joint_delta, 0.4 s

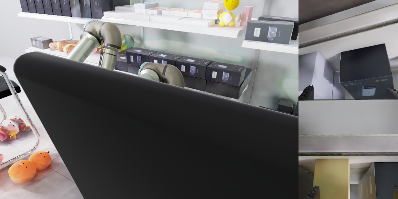R joints 102 -5 130 -280 -102 6, 448 -50 215, 91 0 -42, 0 100 0, 84. L joints 90 -32 147 -251 -105 14, 449 289 283, 69 -26 -67, 35 94 0, 84. Camera -645 -671 1012, 74 50 -45, 56 -83 0

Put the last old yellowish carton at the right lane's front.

done
